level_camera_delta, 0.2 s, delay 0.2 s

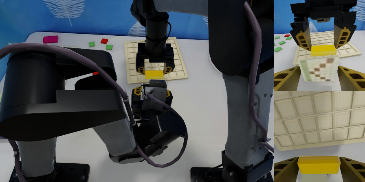R 43 485 401, 0 100 -10, 100 0 -3, 59. L 29 478 319, 5 14 99, 100 5 -6, 56. Camera 539, -2 83 55, 100 3 0

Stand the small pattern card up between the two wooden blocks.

R497524483496503499496 L500500500500500500497
